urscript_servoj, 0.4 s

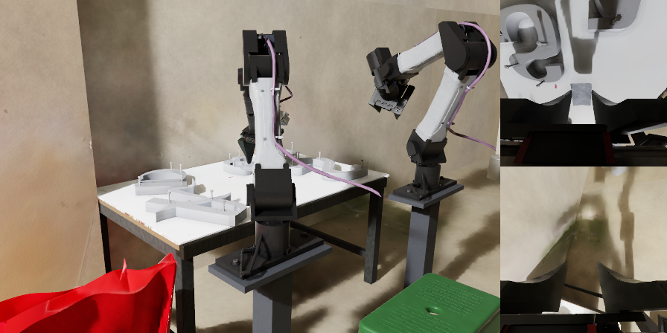R joints -22 64 40 -13 43 44, 251 -498 164, 29 -86 -43, -94 -18 -27, 60. L joints -38 127 108 -54 10 40, 368 -13 58, 12 -32 -94, -98 -19 -6, 42. Camera -538 835 378, 71 -65 -26, -67 -74 0
servoj([-0.3860, 1.1128, 0.7068, -0.2245, 0.7507, 0.7694]) # right
rq_move(79) # right
servoj([-0.6699, 2.2208, 1.8824, -0.9341, 0.1819, 0.6926]) # left
rq_move(132) # left

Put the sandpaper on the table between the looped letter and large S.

servoj([-0.6707, 2.2926, 1.8773, -0.9302, 0.1779, 0.6927]) # left
rq_move(255) # left
